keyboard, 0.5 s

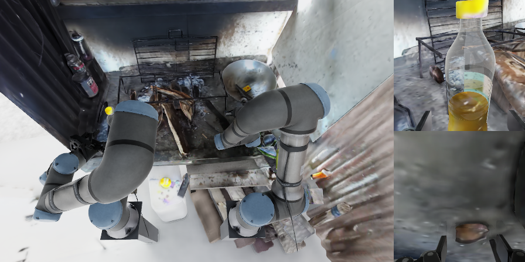R 234 990 758, -9 77 63, -99 0 -14, 61. L -425 859 517, 38 31 87, 91 6 -42, 87. Camera 1016, 1 85 53, 100 -1 0

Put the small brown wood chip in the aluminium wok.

R> x34
